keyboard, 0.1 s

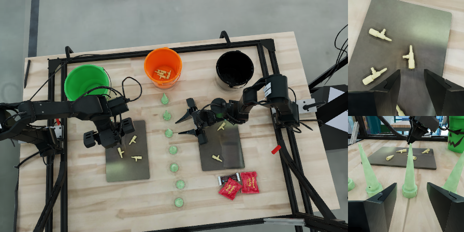R 10 980 210, -93 26 -26, -27 0 96, 39. L -239 983 149, 18 87 -46, -94 1 -34, 30. Camera 1035, -1 97 25, 100 1 0

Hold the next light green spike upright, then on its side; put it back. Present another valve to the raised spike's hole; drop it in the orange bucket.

R> a3 f1 s1 L> f3 s1
